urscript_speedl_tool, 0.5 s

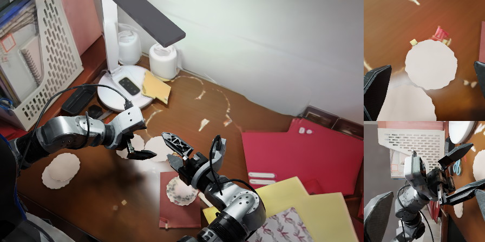R -28 620 370, -69 7 72, 7 100 -3, 82. L -85 706 439, 74 62 25, 32 0 -95, 81. Camera 759, 0 82 58, 100 0 0

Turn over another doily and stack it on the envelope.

speedl(in_tool([0.000, 0.000, 0.000, 0.00, 0.00, 0.00]), a=5) # right
rq_move(0) # right
speedl(in_tool([-0.034, 0.000, 0.055, 0.00, -0.06, 0.00]), a=5) # left
rq_move(0) # left
